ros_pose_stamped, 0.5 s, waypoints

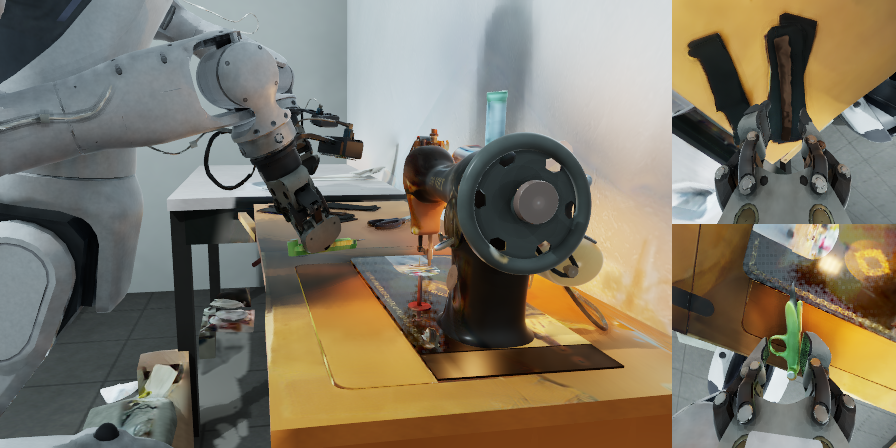R 308 -73 58, 42 17 -89, 38 -92 0, 43. L 347 476 101, 28 -27 -92, -69 -72 0, 36. Camera 215 -792 222, 16 97 -19, 99 -17 0
right_pose: {position: {x: 0.3082, y: -0.0731, z: 0.0579}, orientation: {x: -0.953, y: -0.190, z: -0.232, w: 0.045}}
right_gripper: {position: 0.0431}
left_pose: {position: {x: 0.3472, y: 0.4757, z: 0.1012}, orientation: {x: 0.910, y: -0.364, z: 0.186, w: 0.074}}
left_gripper: {position: 0.0359}

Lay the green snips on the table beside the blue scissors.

right_pose: {position: {x: 0.3805, y: 0.0708, z: 0.0592}, orientation: {x: -0.937, y: -0.253, z: -0.234, w: 0.060}}
right_gripper: {position: 0.0000}
left_pose: {position: {x: 0.3466, y: 0.4759, z: 0.1008}, orientation: {x: 0.910, y: -0.364, z: 0.186, w: 0.074}}
left_gripper: {position: 0.0356}
